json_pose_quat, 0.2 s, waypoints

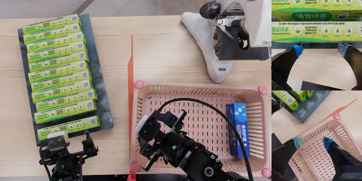R 265 -49 182, 36 46 -81, 80 -60 1, 50. L 237 182 92, 62 13 -77, 20 -98 -1, 79. Camera 292 -18 714, 13 -1 -99, -3 -100 0
{"right": {"position": [0.265, -0.049, 0.182], "rotation": [0.134, -0.851, -0.427, -0.276], "gripper": 0.050}, "left": {"position": [0.237, 0.182, 0.092], "rotation": [0.037, -0.937, -0.093, -0.335], "gripper": 0.079}}

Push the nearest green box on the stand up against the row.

{"left": {"position": [0.254, 0.186, 0.094], "rotation": [0.037, -0.935, -0.094, -0.340], "gripper": 0.080}}
